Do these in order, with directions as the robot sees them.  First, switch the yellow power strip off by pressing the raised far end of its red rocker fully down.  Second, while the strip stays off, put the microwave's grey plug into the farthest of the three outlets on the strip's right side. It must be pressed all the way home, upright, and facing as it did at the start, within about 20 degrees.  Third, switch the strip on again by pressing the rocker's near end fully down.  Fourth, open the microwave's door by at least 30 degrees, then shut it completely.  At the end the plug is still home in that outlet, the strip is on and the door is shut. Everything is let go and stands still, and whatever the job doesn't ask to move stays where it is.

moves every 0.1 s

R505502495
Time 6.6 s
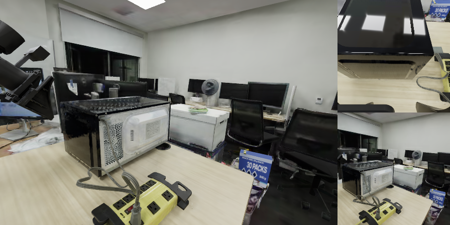C512 R411532353544566562583498444073

R510504490501501500500
R522508477502502499500
R529515467502501498500
R538525455501501499500
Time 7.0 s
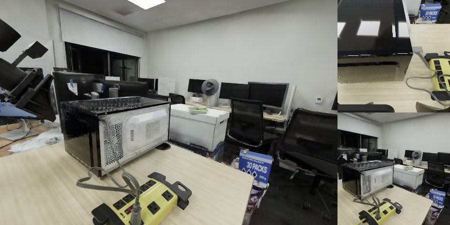C512 R418530347549562561579499438073

R543532451501499499500
R547535450502497499500
R547535452504495498500
R547537456505493497500
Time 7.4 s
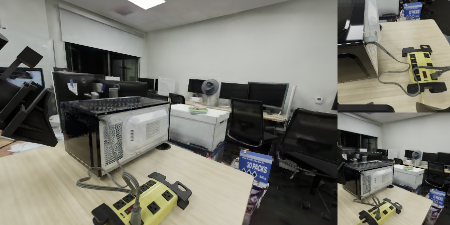C512 R435537327556559558572499431073

R549543460505492497500
R548550462506491496500
R549552464507491495500
R549554467508491493500
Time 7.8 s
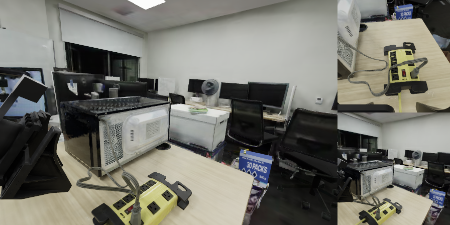C512 R456550308559553561571501430073

R551554470509491491500
R550556488509492490500
R549558503509493489500
R547545525507494489500
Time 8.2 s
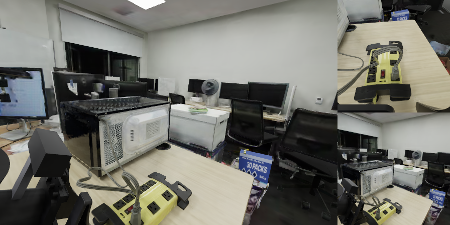C512 R473568301561544566573502432073

R544532541506495490500
R539517548505496492500
R541506544503498492500
R536503531502502494500
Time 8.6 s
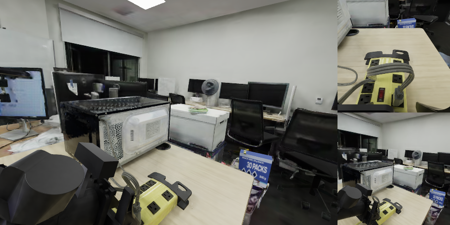C512 R482574315558537572578499437073

R530508521501504498500
R518516514501504502500
R511521511500503505500
R504522506500503506500
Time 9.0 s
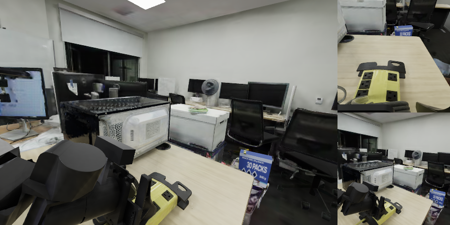C512 R491571321562532572577494436073

R501520503500502506500
R499520502500502506500
R498520502500502506500
R498520502500502506500
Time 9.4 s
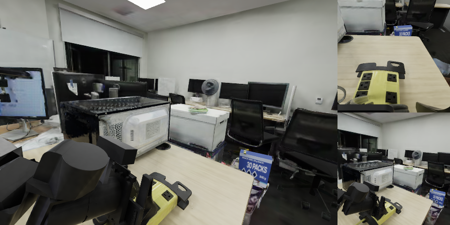C512 R491572321562533571576495436073

R498520502500501506500
R498518502500501505500
R498512501500501503500
R499504501
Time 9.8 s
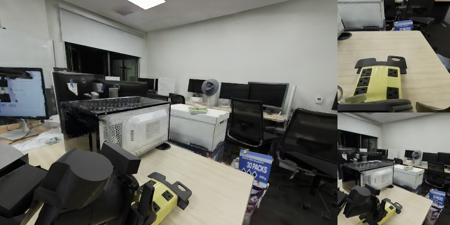C512 R491576321562536570576498435073

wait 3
R499502498500499500500
R499505497500499501500
R498506496
R497508494499499502500
R497511495
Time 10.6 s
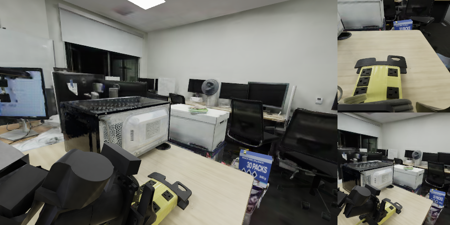C512 R491577321562536570575499434073

R496514496499498503500
R495516497500498504500
R495516497499498504500
R495514497500498503500
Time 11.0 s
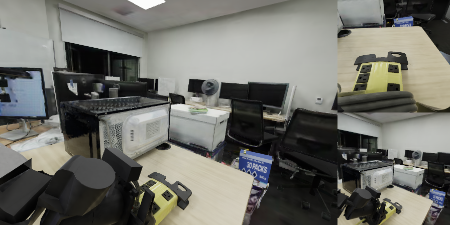C512 R491580321561538570575500434073

R495514497500498503500
R495515496499498504500
R494517496499498504500
R494518496499499505500
